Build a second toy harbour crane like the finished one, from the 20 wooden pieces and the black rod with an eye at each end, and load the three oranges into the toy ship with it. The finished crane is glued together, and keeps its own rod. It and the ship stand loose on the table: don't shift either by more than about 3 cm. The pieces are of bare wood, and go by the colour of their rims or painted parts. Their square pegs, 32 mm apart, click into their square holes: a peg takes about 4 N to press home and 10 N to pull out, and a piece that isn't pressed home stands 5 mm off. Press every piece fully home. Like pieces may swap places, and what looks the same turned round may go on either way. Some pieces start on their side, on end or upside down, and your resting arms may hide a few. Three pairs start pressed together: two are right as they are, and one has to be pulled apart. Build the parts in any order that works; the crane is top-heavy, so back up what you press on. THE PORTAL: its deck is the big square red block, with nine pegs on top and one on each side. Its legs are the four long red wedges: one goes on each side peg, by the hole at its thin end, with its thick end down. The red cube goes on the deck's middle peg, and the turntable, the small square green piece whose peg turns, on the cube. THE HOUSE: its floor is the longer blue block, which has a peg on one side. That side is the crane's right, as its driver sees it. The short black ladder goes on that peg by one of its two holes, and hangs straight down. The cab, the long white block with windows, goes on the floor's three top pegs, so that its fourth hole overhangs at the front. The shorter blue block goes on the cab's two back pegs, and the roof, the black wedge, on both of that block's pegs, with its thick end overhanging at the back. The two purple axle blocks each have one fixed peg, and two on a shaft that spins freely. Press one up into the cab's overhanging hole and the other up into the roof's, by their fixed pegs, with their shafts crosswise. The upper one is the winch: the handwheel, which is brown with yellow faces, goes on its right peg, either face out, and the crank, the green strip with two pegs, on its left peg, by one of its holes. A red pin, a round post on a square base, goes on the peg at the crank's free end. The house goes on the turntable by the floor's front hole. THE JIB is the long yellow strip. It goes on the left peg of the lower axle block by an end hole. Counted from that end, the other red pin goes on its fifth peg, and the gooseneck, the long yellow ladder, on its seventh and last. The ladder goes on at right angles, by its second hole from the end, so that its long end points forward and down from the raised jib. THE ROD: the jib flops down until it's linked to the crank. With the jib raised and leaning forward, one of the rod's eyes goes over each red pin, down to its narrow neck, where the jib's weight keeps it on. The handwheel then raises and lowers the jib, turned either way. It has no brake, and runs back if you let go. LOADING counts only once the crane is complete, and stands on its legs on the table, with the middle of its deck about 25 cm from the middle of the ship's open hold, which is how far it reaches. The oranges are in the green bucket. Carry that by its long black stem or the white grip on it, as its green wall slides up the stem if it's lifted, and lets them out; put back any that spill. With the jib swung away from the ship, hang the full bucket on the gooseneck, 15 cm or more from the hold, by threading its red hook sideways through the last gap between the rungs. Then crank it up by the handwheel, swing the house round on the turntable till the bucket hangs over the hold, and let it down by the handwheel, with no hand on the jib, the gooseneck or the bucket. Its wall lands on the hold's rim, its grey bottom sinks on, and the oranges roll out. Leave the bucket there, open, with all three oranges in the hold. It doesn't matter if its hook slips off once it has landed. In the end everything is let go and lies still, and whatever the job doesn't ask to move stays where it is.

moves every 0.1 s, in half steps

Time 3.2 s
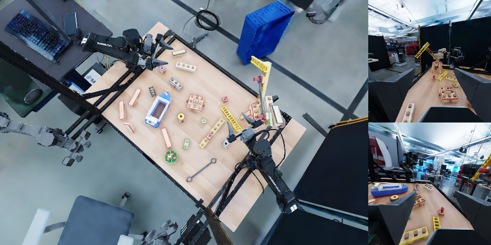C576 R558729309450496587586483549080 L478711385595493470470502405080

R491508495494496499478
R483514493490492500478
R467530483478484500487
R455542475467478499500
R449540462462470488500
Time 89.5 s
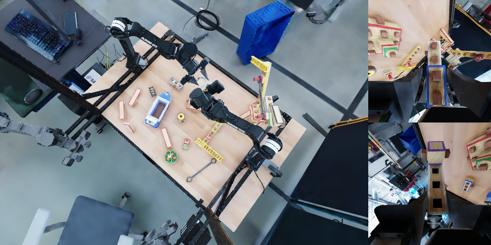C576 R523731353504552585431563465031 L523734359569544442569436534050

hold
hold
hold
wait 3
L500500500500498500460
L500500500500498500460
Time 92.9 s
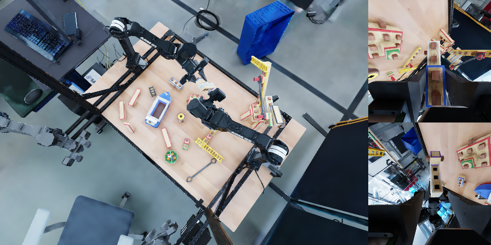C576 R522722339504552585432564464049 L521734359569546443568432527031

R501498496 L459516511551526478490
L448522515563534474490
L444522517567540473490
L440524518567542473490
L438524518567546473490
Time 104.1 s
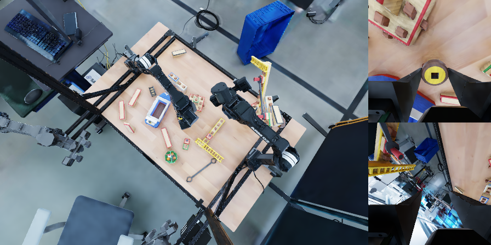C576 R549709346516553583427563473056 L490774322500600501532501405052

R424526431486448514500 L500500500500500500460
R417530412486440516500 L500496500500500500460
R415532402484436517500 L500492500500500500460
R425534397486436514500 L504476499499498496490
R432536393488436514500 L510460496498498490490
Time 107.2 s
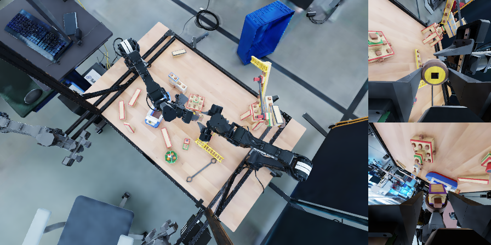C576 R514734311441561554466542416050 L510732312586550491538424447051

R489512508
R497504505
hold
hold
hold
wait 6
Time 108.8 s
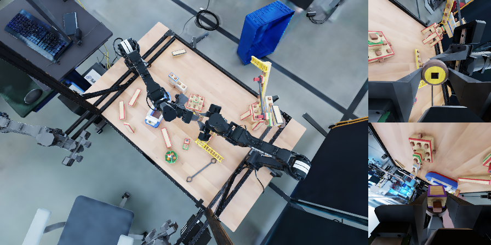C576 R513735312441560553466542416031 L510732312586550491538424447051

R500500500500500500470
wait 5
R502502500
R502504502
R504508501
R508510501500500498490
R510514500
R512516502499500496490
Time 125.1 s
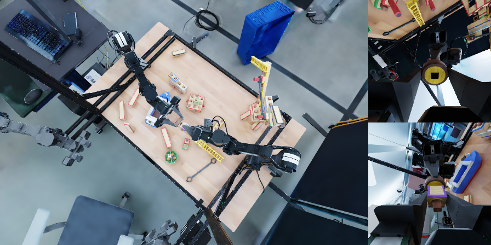C576 R494728298410506544521593529031 L490728302576503435559455567052

L502500502
L502502502
L502504500
L500504498
L499506496
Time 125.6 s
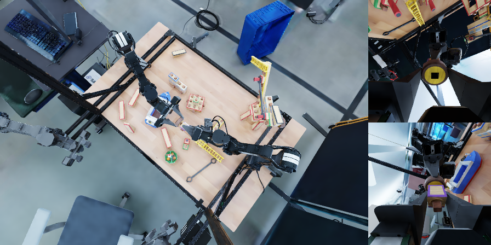C576 R494728298411506544521593529031 L490728302576503435559455567052

L499502496
L497500494
L500496498
L500496500
L502500502
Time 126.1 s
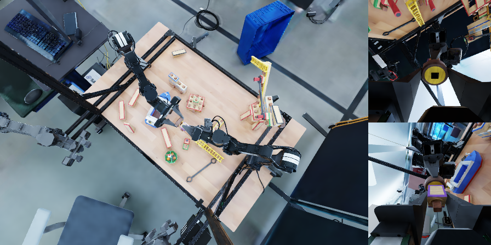C576 R494727298410506544521593529031 L490727302576503435559455567052

L505502503
L502504502
L498504500
L496502499
L496504499
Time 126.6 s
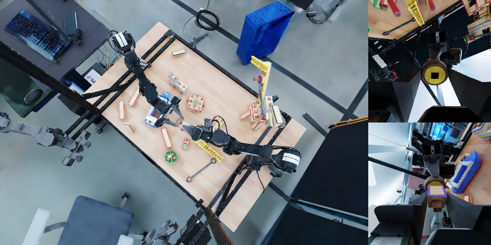C576 R494728298411506544521593529031 L490727302576503435559455567052

L498504498
hold
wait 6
L502500498
L504500497
L507500495500498500490
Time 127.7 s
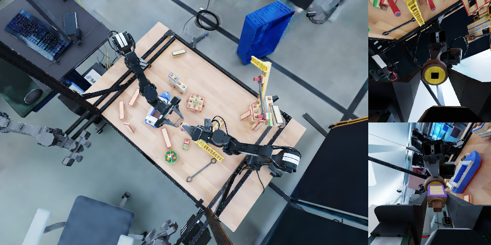C576 R494728298410506544521593529031 L490728302576503435559455567052

L509500492
L507502493
L506500497
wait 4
L498500500
L496498503
L496498503
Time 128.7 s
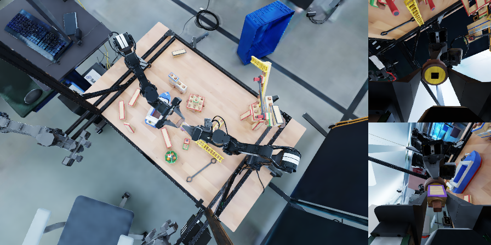C576 R494728298411506544521593529031 L491728301577503436558455568052

hold
hold
R500504498
R500504498
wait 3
L498502498500502500519
L500502498500502500519
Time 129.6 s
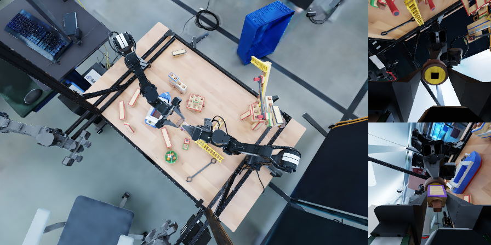C576 R494727298411506544521593529031 L491728301576503435559455567060

L496502503502500500516
L497500507
L481498517
L466498528
L463498532
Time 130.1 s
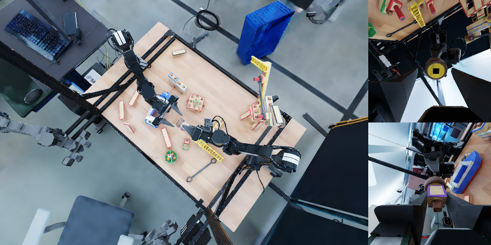C576 R494727298411506544521593529031 L486728305576504435559454566069

L467498532
L499502533503496504500
L530506534505490507500
L567514554512482512500
L586518571515478518500
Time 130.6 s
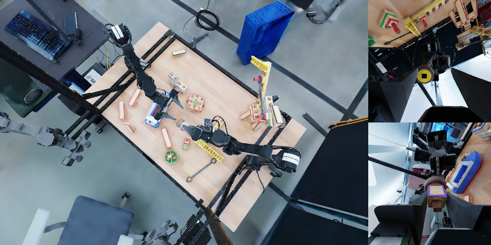C576 R494727298411506544521593529031 L492730316581513443556453569069

L594520590516474522500
L589518597514474524500
L578520607512472524500
L569520616510470525500
L554522621506472527500
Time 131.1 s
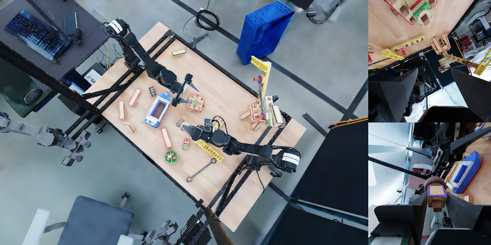C576 R494727298411506544521593529031 L512736343587537466548456576069

L546518624504472528500
L531522627505470530500
L521526628503468530500
L507528633499466531500
L497530632497466531500
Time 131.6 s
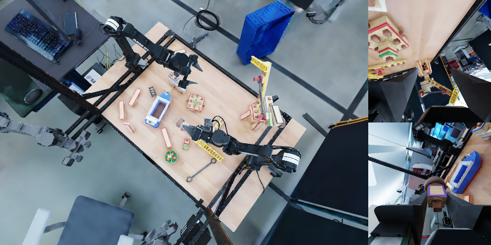C576 R494727298411506544521593529031 L517743375580560491535466587069

L482532628495466529500
L474534626495466529500
L461540622491464530500
L452542617489462530500
L439542611485460531500
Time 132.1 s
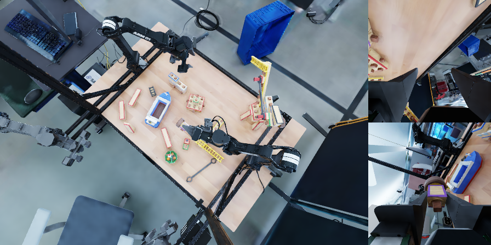C576 R494727298411506544521593529031 L507753406560579509513479597069

L430544607483460531500
L419544598480456530500
L411542589478454530500
L405538576476454528500
L403534566476454526500
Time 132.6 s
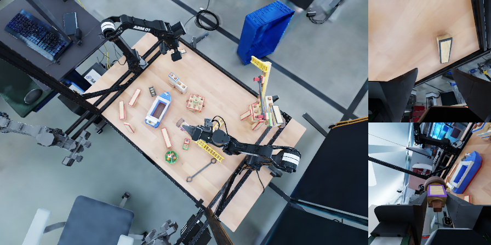C576 R494727298411506544521593529031 L485763429533594512478496597069

L426524542481464519500
L449514524486474512500
L477506508493488505500
L492502503
hold
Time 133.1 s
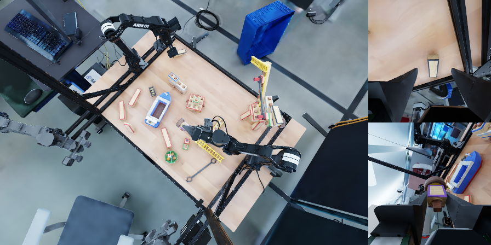C576 R494727298411506544521593529031 L476766433523597508463501593069

hold
hold
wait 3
L504510501500498500481
L509520503500498498481
L513538504500496500488
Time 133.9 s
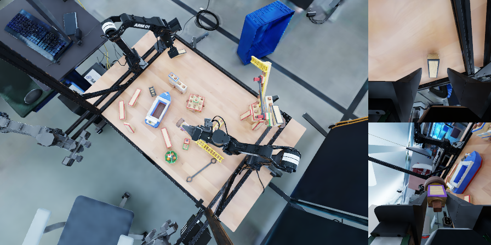C576 R494727298411506544521593529031 L477769434524597508462502593051

L517550503
L513548506
L511542506
L507528503
L502518502
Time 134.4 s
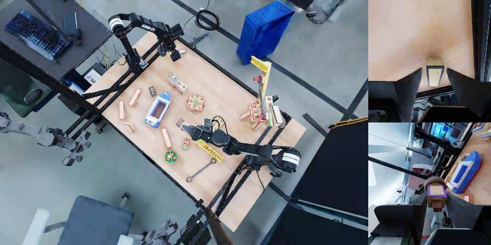C576 R494727298411506544521593529031 L480778435524597508461502592050

L500508500
L500504500
hold
hold
L500502500500500500460
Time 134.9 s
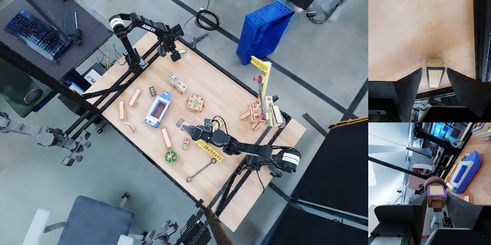C576 R494727298411506544521593529031 L480779435524597508461502592044

L500502500500500500460
L500500500500500500463
L500500500500500500470
L500500500502500500470
L500500500500500500470
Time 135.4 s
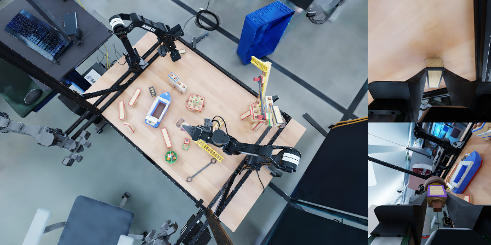C576 R494727298411506544521593529031 L480779435524597509461501592031

hold
hold
L500498500
L500496500
L502480498
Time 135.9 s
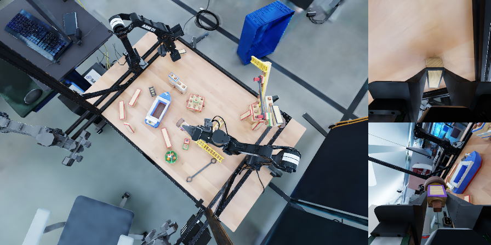C576 R494727298411506544521593529031 L480778435524597509461501592031

L504464497502504498490
L518450485505522495490
L528446473509538494490
L544446456515560492490
L550452445518572489490
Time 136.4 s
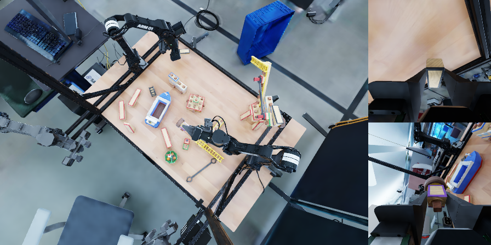C576 R494727298411506544521593529031 L486767429531595507491495599031

L550452435520578487490
L548450432520578487490
R507502515490502500490 L543448428522576484490
R513504528476504502490 L538448423522576484490
R531508552452510504490 L530448420523576482490
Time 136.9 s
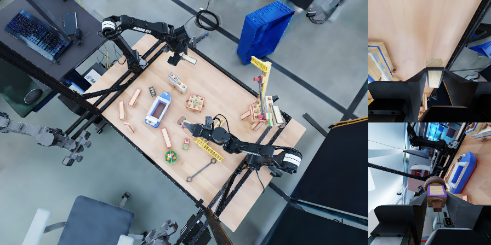C576 R496728303412511546521596518031 L497754411545589498553476581031

R545508568432514507490 L528446421525576480490
R560508571421520511490 L519446418525576480490
R567506566419522513490 L515444415525574478490
R570502558420526517490 L508442414526574475490
R569498552420528519490 L502442413526572475490
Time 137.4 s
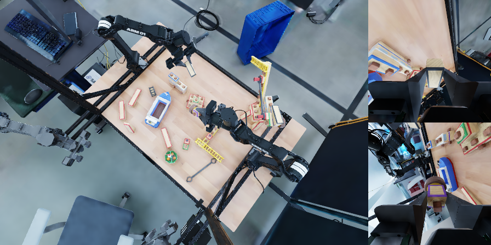C576 R512730319419533548506587450031 L501741389555582483583450526031

R561492549420530521490 L494440412526572472490
R554486556423534523490 L490440412525572470490
R528482574429532524490 L484442415525568470490
R507482594435532523490 L479444422523564470490
R475498611450526518490 L481460442517548477490
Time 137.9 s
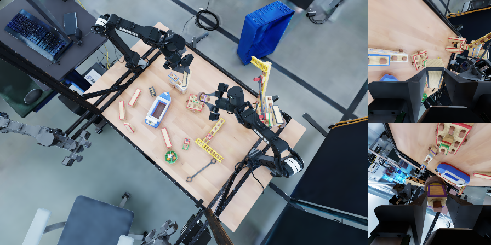C576 R520727338424547545473540413031 L498728369559573465566432468031

R455512621462520514490 L486472462512532484490
R446530616473514510490 L493486483507514493490
R445538610479510507490 L497494494
R456536578486506504490
R470526551492504503490
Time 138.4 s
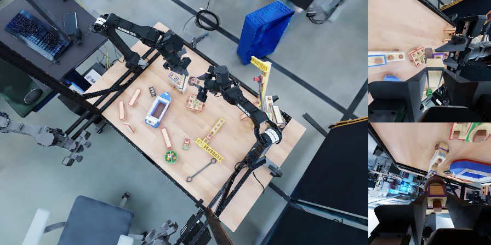C576 R508735363425550543462520410031 L497725365558572462559430459031

R485514521
R495502507
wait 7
L504502499
L510508498500498500490
L514512496
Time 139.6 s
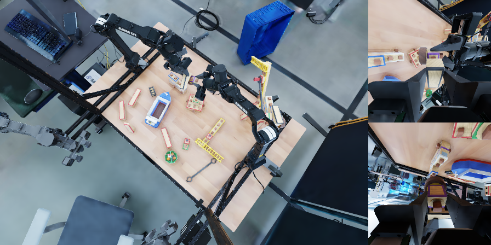C576 R507736364425550543461519410031 L498726365559571462559430459031

L515514495502498500490
L514514496
L512510498
L510508498
L508508497
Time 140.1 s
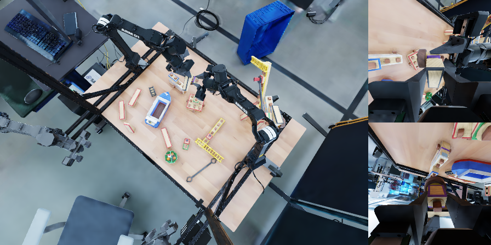C576 R507736365426551543461519410031 L501728364559572463559430459031

L506506497
L506506499
L504504499
R498496500
R496496499
R496496499
R496496499
R498496500
R496496499
R496496499
R496496499 L500500500
R498496500 L498498500
R496496499 L494496503
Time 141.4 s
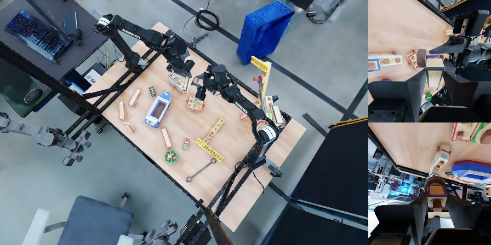C576 R508737365426551543461519410031 L501729364559572463559430459031

R496494499 L492496503
L496500503
L498504502
L500506502
L502506502
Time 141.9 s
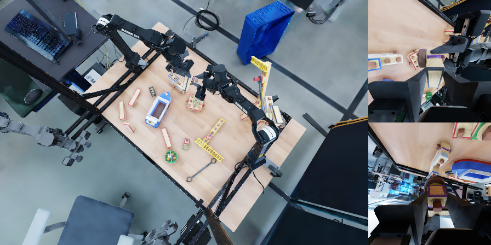C576 R507736365426551543461519410031 L500728364559572463559430459031

L502504502
L500504500
L502504500
L502502500
L504500499
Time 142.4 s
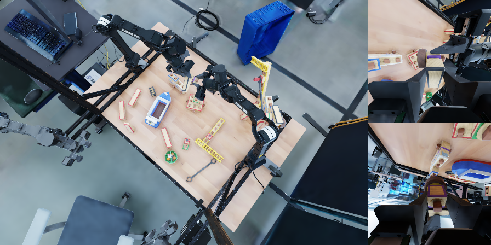C576 R507736365426551543461519410031 L501729364559572463559430459031

L504500501
L503502504
L501502504
L498504502
L496506501
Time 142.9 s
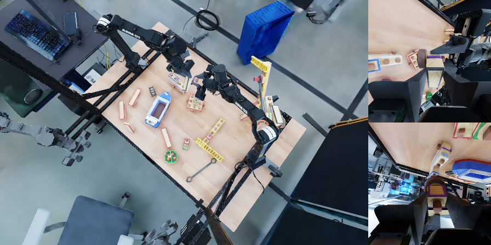C576 R507736365426551544461520410031 L501729364559571462558430459031

L497504496
L499502494
L503498495
L504496497
L504498501
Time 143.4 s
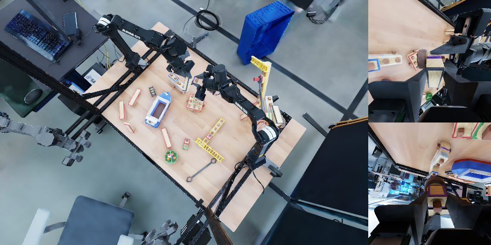C576 R507736365425551543461519410031 L501729364559572463559430459031

L502500502
L500502502
L500502502
hold
hold
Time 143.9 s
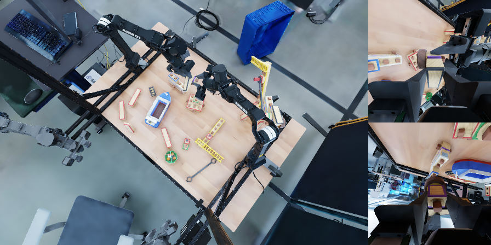C576 R507736365426551544461519410031 L501729364559572463559430459031

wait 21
L500502500
L500504502
L504510499
L506512499498500498490
L506512499
L508514501
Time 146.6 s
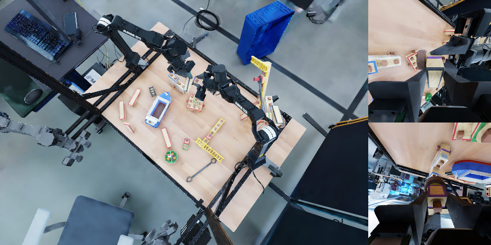C576 R508737365426552544460519410031 L502731364560570462558429460031

L506510499
L504508499
R498494500 L502506500
R500496500 L502504500
R498496500 L502504500
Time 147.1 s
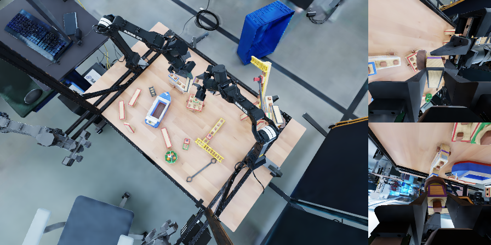C576 R508738365426552543460519410031 L503732364560570461558429460031

R498496500
R498494500
R498494500
R498494500
R498494500
R498494500 L498500500
R498494500 L498496500
R498494500 L496490499502500502490
L492486499
L494486499502498502490
L496490499
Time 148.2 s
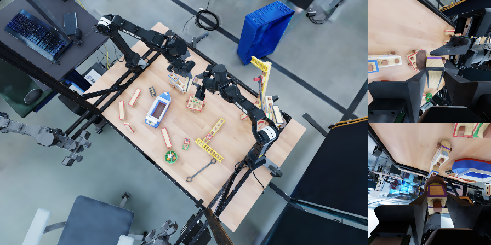C576 R507735365425550544461520410031 L502729364559572463559430459031

R502502502 L498494498
R502506502
R504506501
R504506499
R502504500
R502504500
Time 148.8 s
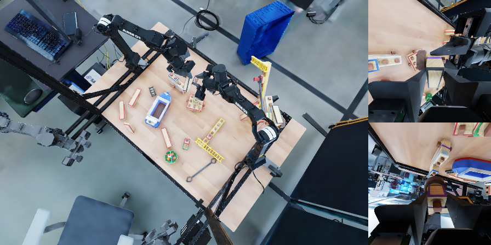C576 R507735365425550544461520410031 L502729364559572463559430459031

R502506500
R502506500
R502506500498502500519
R502506500498502500519
R500504500498500498517
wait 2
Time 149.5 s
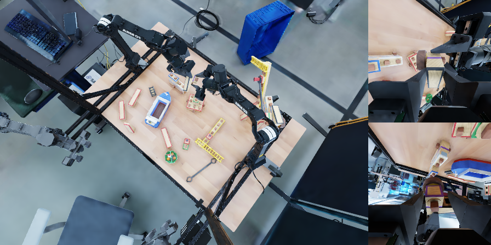C576 R507736364425551543461519410049 L502729365559572465560431459031

hold
hold
R506496497 L500502500
R511492494 L502504500
R528482485 L502506500
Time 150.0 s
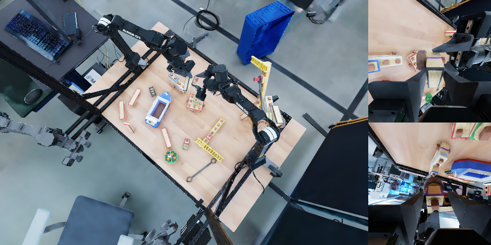C576 R509735363425551543461519410049 L502730364559572464559431459031

R541474477 L502506500
R534470460501496494500 L500506502
R522468446500490488500
R488470415500476476500
R467474396502468465500
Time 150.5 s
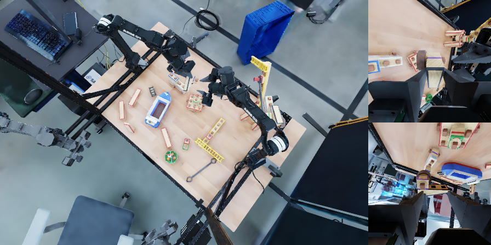C576 R512727349427559535473523406049 L502730365559572464560431459031

R459476375505458459500
R469480369505454455500
R478496366506448452500
R482506363508444452500
R482534373511440454500
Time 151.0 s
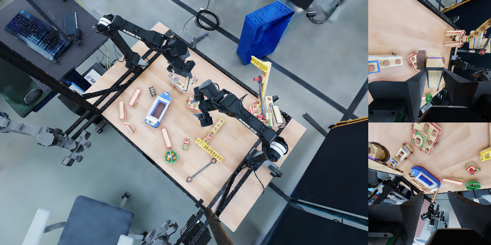C576 R505726316446584510527529408049 L502730365559572464560431459031

R477556384511436454500
R474584399511436454500
R473596409511438458500
R474606417512440462500
R479610420510440464500
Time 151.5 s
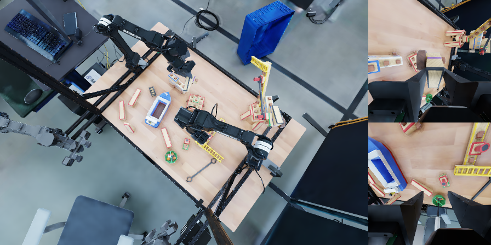C576 R498748292478598498578516440049 L502730365559572464560431459031

R486606423511442466500
R492604426511444468500
R497576446508460476500
R500552464504472485500
R502522486501488494500
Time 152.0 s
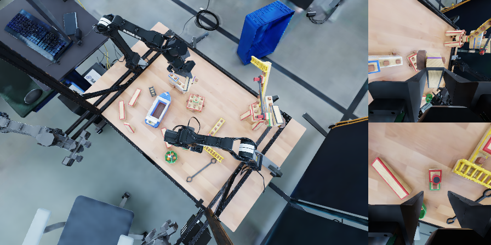C576 R496767278499600500596501473049 L502730365559572464560431459031

R501508496
hold
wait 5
R500510500
R500522500
R500538500
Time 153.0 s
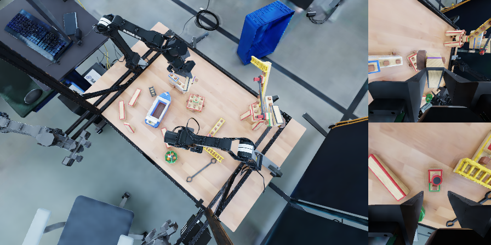C576 R497770278500600500597500474049 L502730365559572464560431459031

R500552500
R500550500
R498542500
R498528500
R500518500
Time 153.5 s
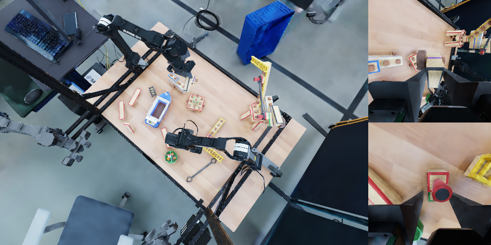C576 R497780278500600500597500474049 L502730365559572464560431459031

R500508500
hold
hold
hold
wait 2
R500500500502500500460 L504502497505506491490
